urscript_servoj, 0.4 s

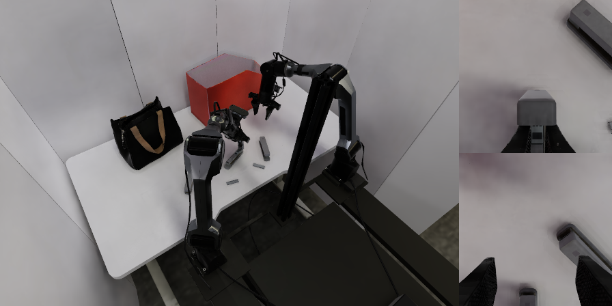R joints 10 112 -85 8 69 78, 366 -190 119, -5 14 -99, -93 -37 -1, 51. L joints -43 107 -73 -18 35 39, 309 -22 121, 17 -43 -88, -93 -36 -1, 9. Camera -331 437 992, 53 -35 -78, -55 -84 0
servoj([0.1720, 1.9608, -1.4850, 0.1406, 1.2036, 1.3696]) # right
rq_move(126) # right
servoj([-0.7431, 1.8593, -1.2752, -0.3080, 0.6095, 0.6811]) # left
rq_move(233) # left

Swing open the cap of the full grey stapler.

rq_move(129) # right
servoj([-0.8067, 2.0670, -1.5647, -0.2395, 0.6941, 0.5422]) # left
rq_move(234) # left
